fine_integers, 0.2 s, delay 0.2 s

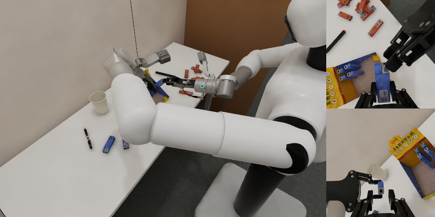R 466 30 220, 94 25 -23, -3 -62 -78, 29. L 507 66 199, -3 -62 -79, -88 39 -27, 25. Camera 64 535 750, 44 -51 -74, -77 -64 -1
46577,3031,22034,-19175,6765,-13286,2902,50707,6588,19889,13571,-23010,7751,2455

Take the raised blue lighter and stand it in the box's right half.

48234,3377,21490,-19180,6819,-13275,2578,50715,6604,19882,13575,-23019,7742,0
